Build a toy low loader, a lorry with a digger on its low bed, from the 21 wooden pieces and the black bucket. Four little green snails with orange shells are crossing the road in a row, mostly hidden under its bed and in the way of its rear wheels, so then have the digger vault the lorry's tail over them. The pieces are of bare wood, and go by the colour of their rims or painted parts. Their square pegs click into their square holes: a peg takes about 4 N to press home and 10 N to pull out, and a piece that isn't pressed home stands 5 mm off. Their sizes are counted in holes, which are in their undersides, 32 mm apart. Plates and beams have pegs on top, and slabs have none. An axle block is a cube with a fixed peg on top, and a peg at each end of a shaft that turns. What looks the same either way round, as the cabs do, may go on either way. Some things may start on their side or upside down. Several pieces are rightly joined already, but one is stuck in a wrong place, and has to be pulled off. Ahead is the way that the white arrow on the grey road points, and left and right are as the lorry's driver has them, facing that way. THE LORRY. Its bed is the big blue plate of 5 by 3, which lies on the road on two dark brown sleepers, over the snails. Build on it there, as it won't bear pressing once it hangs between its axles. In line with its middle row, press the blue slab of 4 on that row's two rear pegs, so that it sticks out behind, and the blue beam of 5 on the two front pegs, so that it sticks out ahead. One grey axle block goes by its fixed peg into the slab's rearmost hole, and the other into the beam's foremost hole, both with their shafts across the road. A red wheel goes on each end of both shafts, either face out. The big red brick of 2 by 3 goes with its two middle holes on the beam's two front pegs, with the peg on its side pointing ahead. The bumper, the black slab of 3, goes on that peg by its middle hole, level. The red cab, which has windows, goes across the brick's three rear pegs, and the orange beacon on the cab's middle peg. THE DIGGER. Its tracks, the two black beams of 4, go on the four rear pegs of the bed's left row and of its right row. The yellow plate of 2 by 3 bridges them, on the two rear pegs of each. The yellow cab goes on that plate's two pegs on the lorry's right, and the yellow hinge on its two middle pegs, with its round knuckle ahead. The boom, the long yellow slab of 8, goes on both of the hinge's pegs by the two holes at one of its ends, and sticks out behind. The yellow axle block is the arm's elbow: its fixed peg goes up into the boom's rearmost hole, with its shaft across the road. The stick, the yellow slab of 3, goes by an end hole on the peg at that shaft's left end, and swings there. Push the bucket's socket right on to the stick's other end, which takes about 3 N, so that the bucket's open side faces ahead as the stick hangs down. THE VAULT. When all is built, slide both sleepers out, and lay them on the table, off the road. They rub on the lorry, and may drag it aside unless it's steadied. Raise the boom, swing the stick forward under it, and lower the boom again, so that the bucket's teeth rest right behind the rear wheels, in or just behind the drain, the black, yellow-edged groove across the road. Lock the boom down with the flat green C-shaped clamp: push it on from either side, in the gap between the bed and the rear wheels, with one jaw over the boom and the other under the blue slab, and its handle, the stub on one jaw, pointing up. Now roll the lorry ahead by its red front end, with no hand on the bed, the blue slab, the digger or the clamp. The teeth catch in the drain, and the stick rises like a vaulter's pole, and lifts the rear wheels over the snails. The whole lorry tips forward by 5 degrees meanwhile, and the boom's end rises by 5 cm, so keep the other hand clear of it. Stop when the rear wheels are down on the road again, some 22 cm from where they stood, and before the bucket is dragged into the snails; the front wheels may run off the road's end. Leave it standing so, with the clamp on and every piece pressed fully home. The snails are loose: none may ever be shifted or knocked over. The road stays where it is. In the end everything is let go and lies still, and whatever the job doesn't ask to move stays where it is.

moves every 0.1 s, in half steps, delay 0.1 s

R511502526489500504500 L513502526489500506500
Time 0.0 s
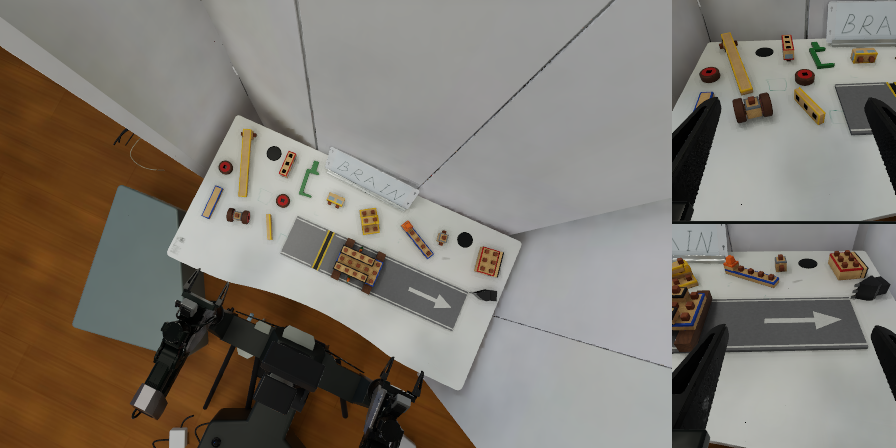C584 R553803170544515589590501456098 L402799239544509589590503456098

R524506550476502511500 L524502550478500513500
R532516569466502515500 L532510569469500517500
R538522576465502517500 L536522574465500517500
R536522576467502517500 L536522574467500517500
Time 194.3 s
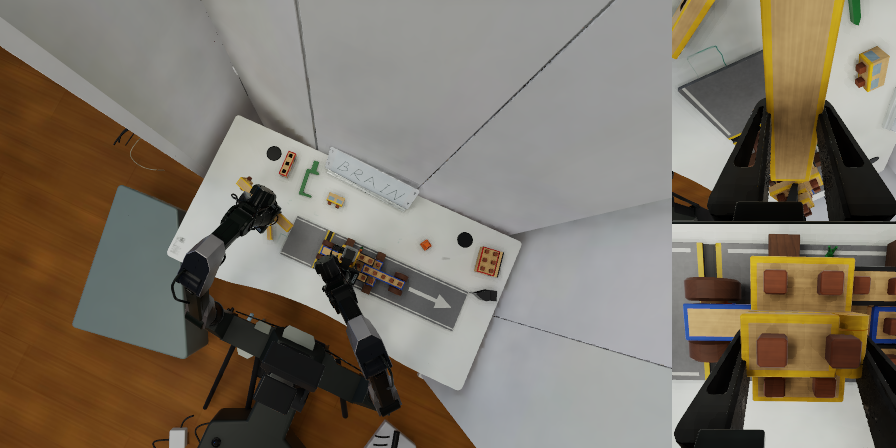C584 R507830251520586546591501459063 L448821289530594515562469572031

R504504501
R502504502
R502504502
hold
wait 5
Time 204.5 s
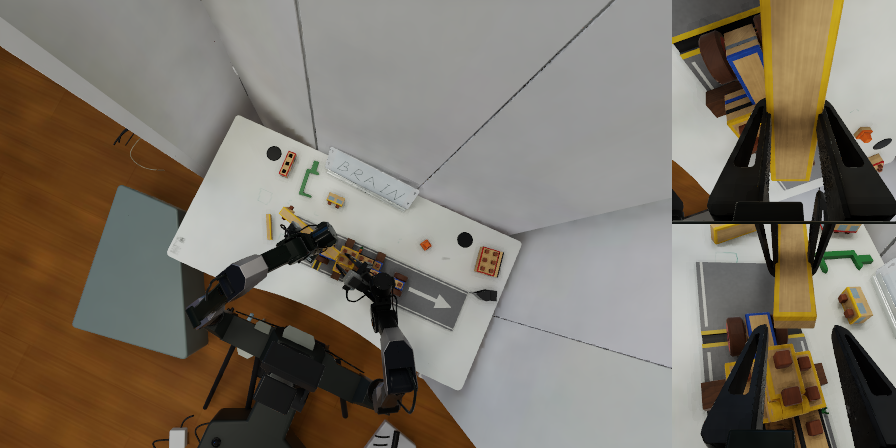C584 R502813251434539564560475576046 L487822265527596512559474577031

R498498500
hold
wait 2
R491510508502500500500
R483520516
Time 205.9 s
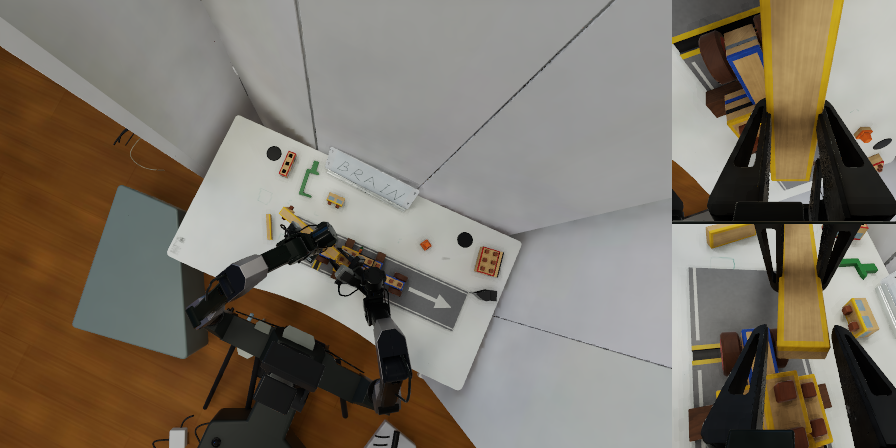C584 R496817256434538565559472576046 L487822265527596512559474577031

R490508510
R495506507496500501460
R498506502496500501460
R500502502498502500468
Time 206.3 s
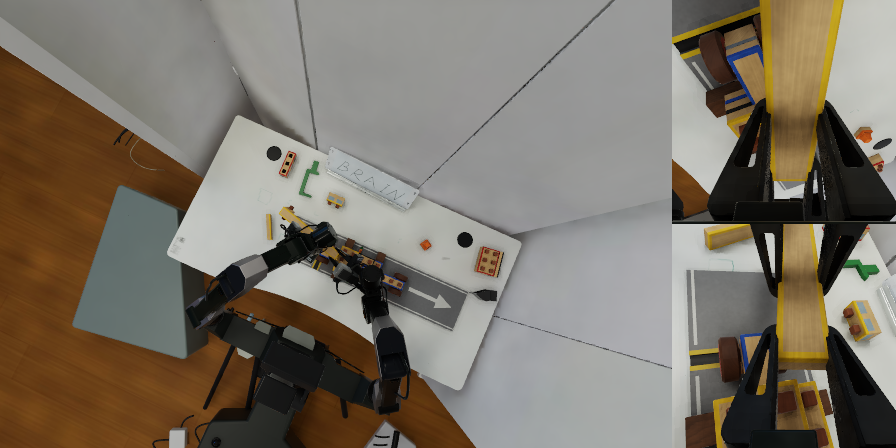C584 R495818258434538564559473576031 L487822265527596511559474577031

R502504502498502500469
R500504500498500500469
R500502500498500500469
hold
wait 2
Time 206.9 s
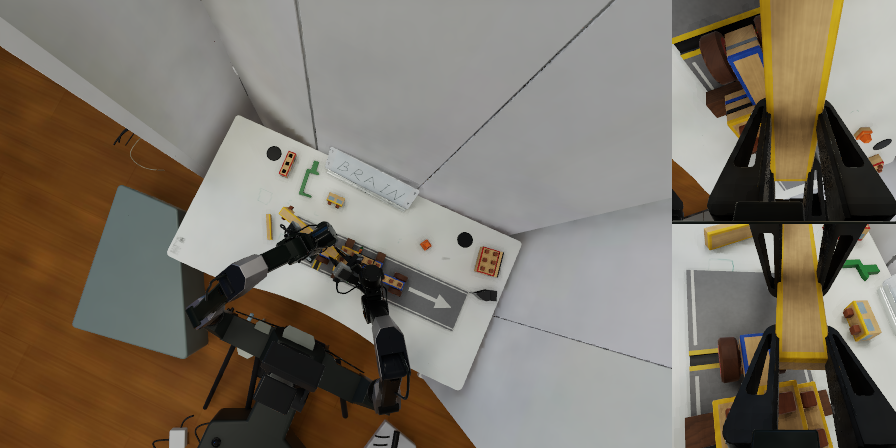C584 R495818258434538564558473576031 L487822265527596511559475577031

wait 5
L500500500498498500514
L500500500498498500509
L495476497500500498507
R500496502 L486454493
R515490493500492508490 L486434493
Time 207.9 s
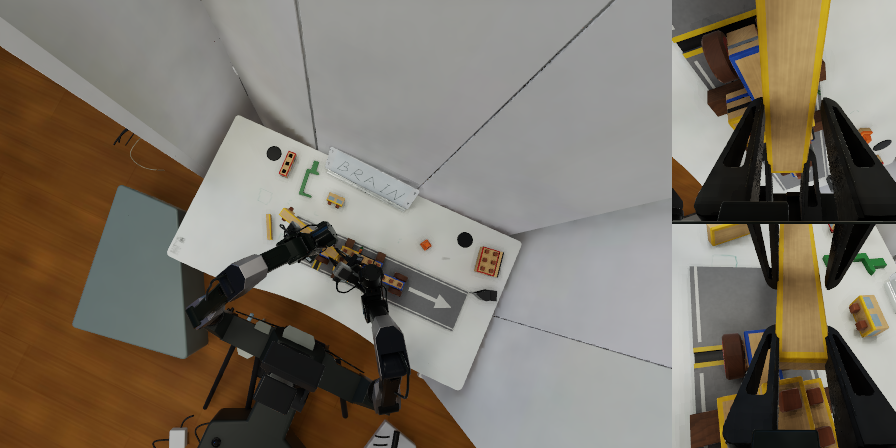C584 R495819258434539563559475577031 L486819265525596511559476577040

R529484484493484518490 L491422494
R543484483490482520490 L495430497
R542482485491482518490 L500440498
R538480484491482518490 L504466497
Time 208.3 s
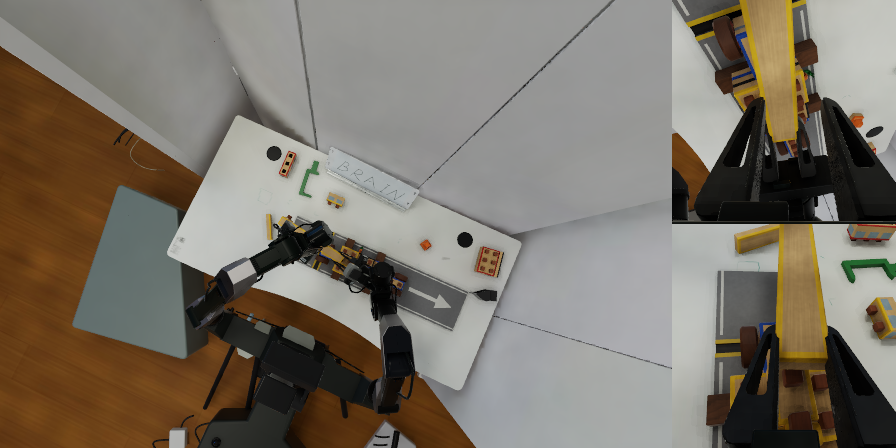C584 R500818253421534551550488586031 L484805264527596512558474577040

R534482485491484518490 L505494497
R525488493496490511490 L501508496
R516502497497492507490 L499508496
R511512496497492507490 L499504496
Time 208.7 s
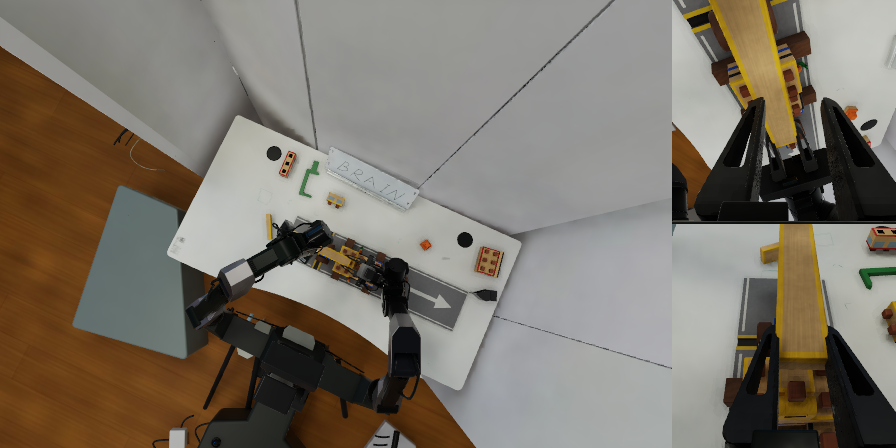C584 R505815250414529542543496590031 L484804264527595512558474577040

R511518496497494507490
R511518496497496505490
R508512498
R508508498
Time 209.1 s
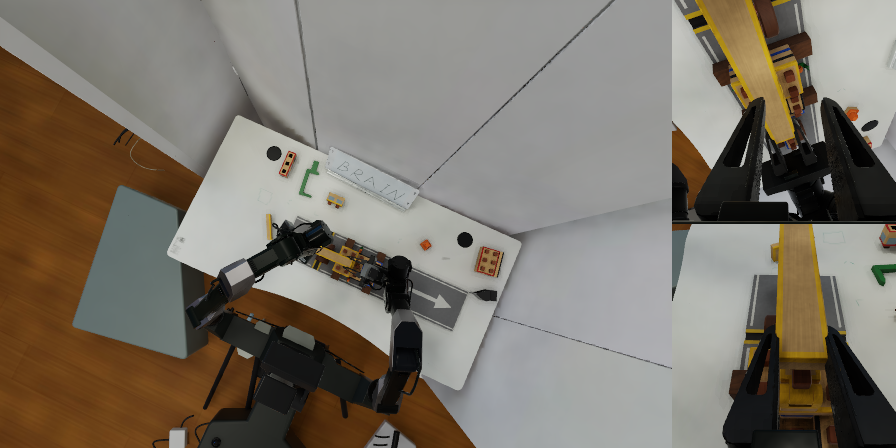C584 R506819250412527538540501592031 L484804264527595512558474577040

R508508498
R508512498
R504508499
R502504500
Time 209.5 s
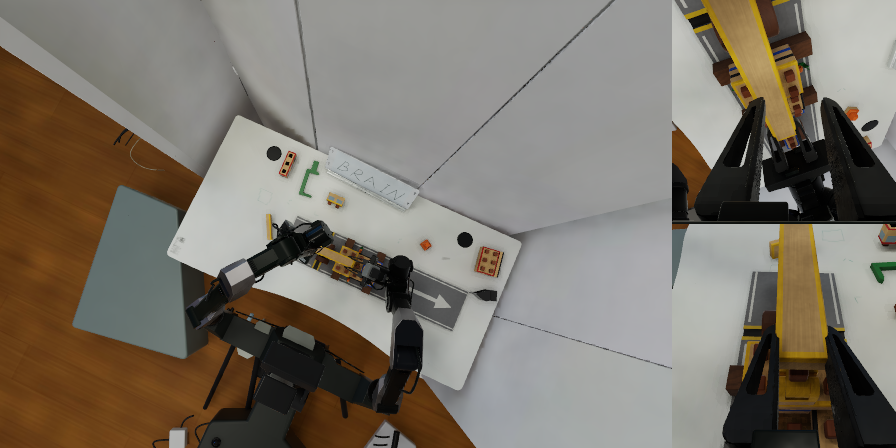C584 R507820250412527539540500592031 L484804264527595512558474577040

hold
hold
hold
R505504497
R509508496504500501490
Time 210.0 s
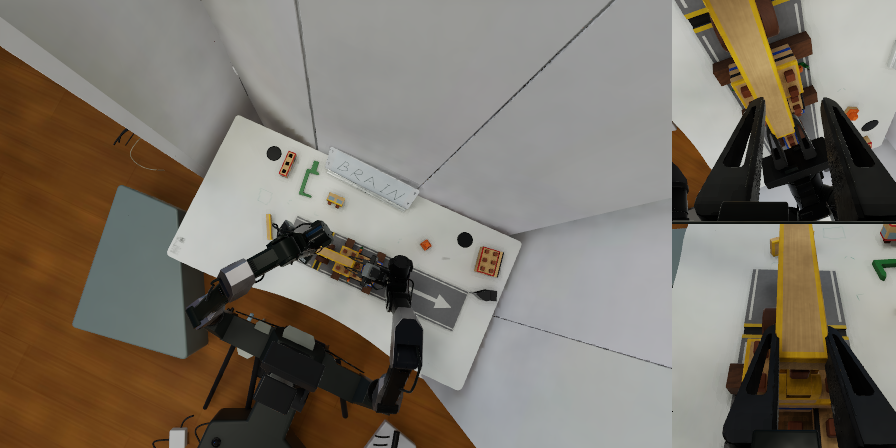C584 R507821250412527538540499592031 L484804264527595512558474577040

R509510496
R507508496
R504508497
R504504499
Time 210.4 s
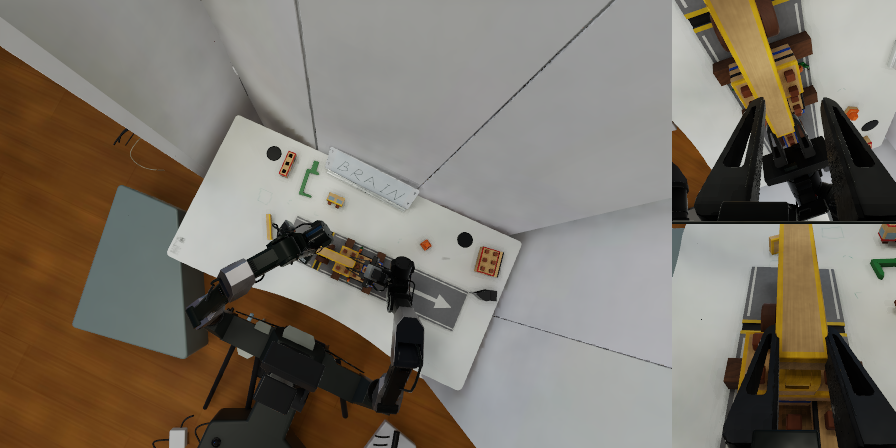C584 R509822249412526539540499592031 L484804264527595512558474577040

hold
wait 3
R494496501
R490492502
R494496501
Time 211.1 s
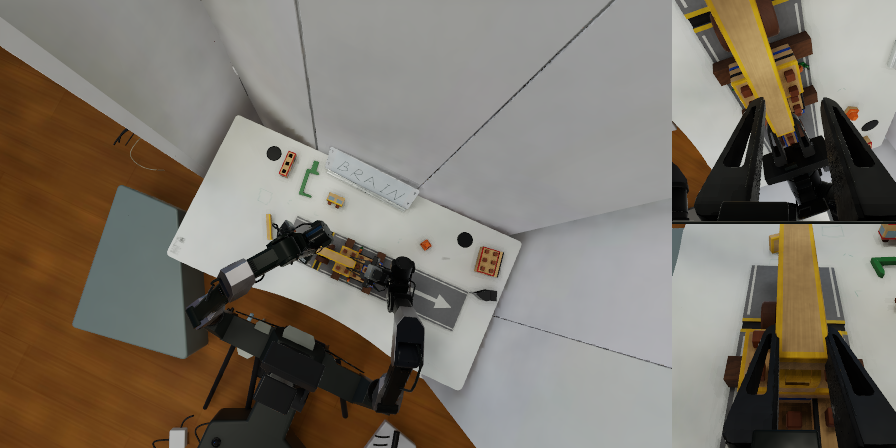C584 R509822249412526539541499591031 L484804264527595512558474577040

R500502500
R502504500
R500506500
R500504500
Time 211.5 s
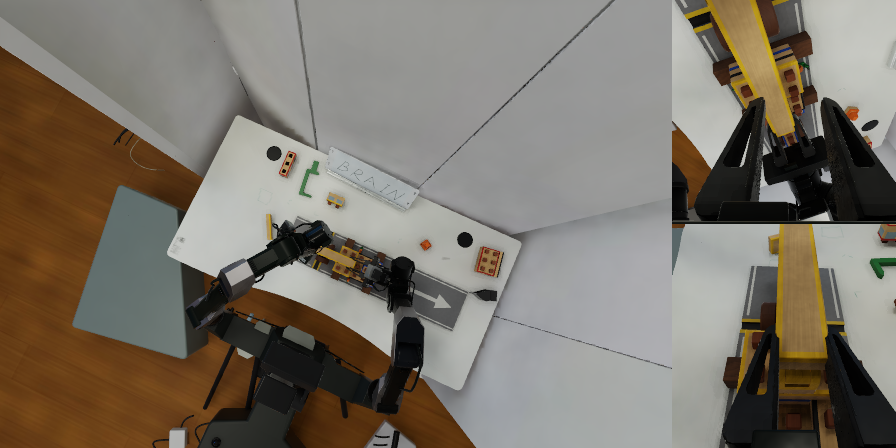C584 R509822249412526539540498592031 L484804264527595512558474577040

R500504500
R500504500
R500506500
R500510500
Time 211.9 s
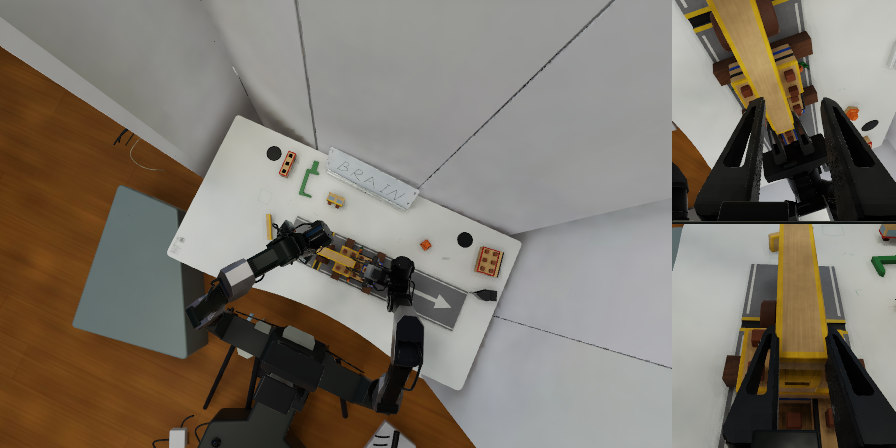C584 R509823249412526539540498592031 L484804264527595512558474577040

R498512500
R501534496489504498490
R505554493481506496490
R505546493483506495490
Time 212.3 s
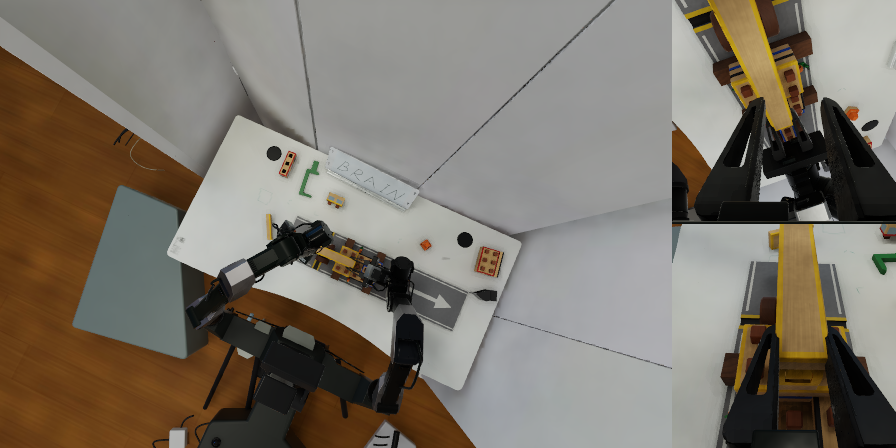C584 R508825249412526539540499592031 L484804264527595512558474577040

R506560489478508494490
R507570484472508493490
R509574482472508493490
R507568482474508493490
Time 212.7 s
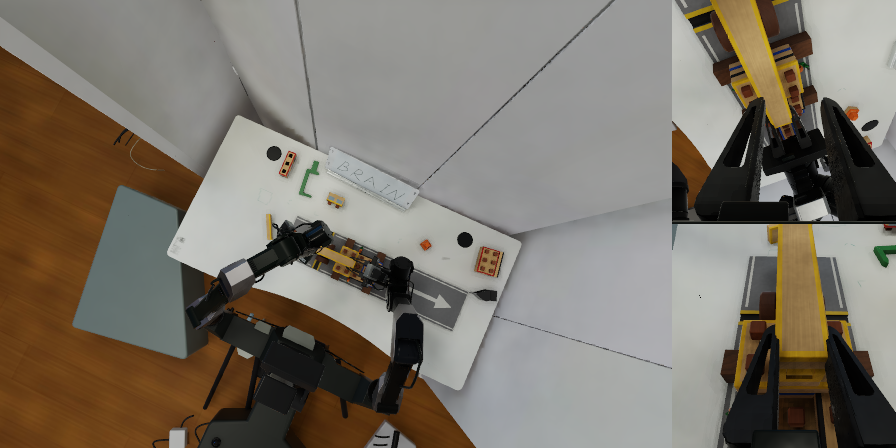C584 R509826249412527539541500591031 L484804264527595512558474577040

R507566482474508493490
R502542489485504497490
R497516495494500499490
R499520494494500499490
R499522494492500500490
R499522494492502500490
R499522494492502500490
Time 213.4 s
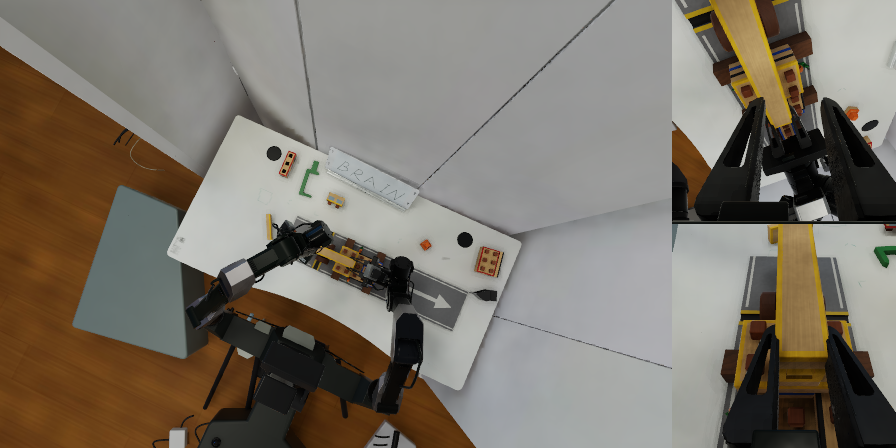C584 R509826249412527539541500591031 L484804264527595512558474577040

R499524494491502498490
R499524494491502498490
R499522494491502498490
R499522494491502498490
R500508498498500500490
R500492500502498502490
R500494500502498502514 L487510525507512505507
R500496500502500500509 L473520550512524510507
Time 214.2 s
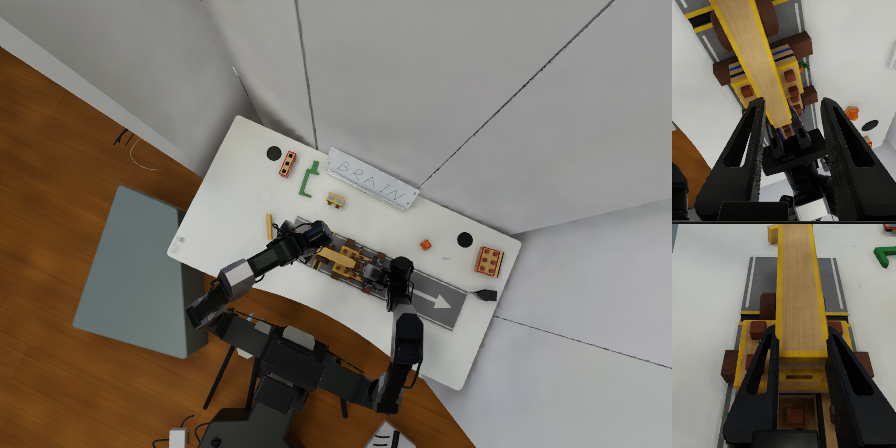C584 R509826249412527539541500591032 L484804265527596512562474574042

R500500500500500500507 L475516546510514508500
R517478494 L473518548510514508500
R534456487 L472524553514524509500
R531456494 L475518546510514508500
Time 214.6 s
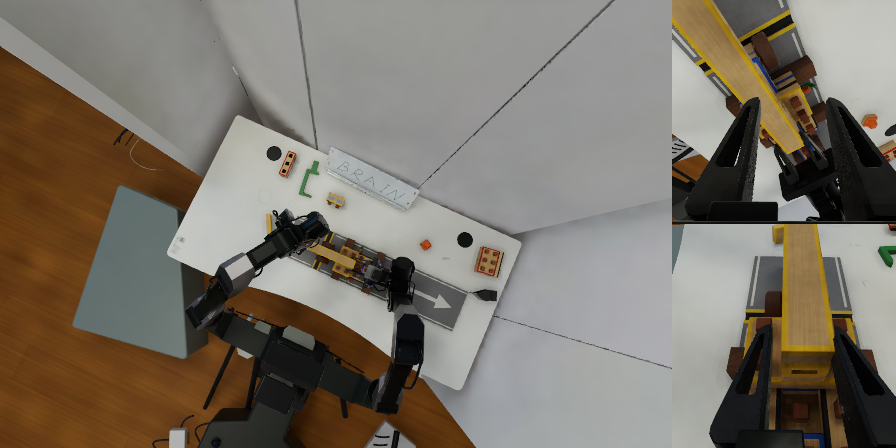C584 R512822247412527539540501592040 L478809275522596516575473560046

R545468499502510498500 L472516542509512506500
R561484498497518496500 L474516544512520508500
R569490496493520495500 L472518544512518508500
R569498496491522496540 L473518548511516506500
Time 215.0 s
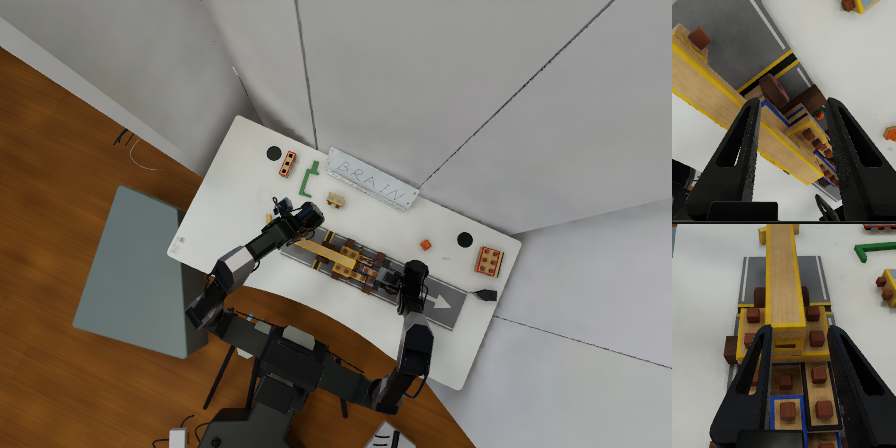C584 R522819247416528545548502588040 L475812282520596519583473549046

R571504500491524496540 L471520547512520508500
R572508502491524496540 L469518547512518508500
R572510502491524496522 L471518549512516508500
R574512501491526496510 L471516549512518508500
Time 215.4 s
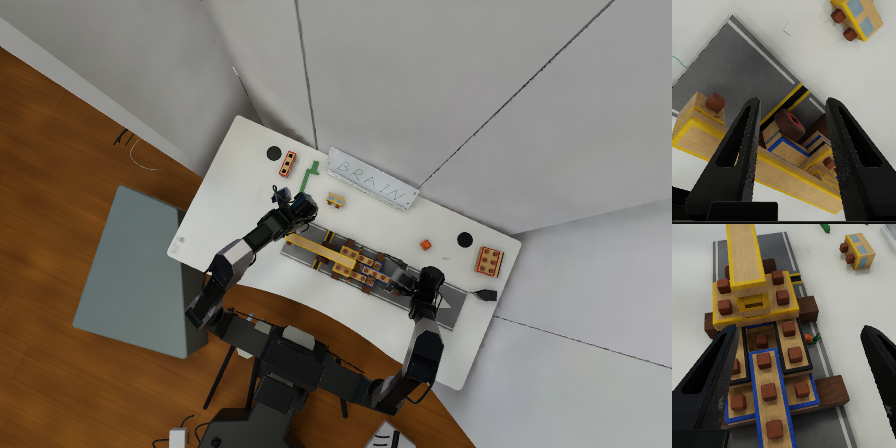C584 R535820247424533556561505579092 L470817290518595524591474533046

R574512501491524496500 L471516549512518508500
R573512499491524496500 L469520547512518508500
R573514499489526496500 L469524549512520510500
R574512501491524496500 L471522547512518510500
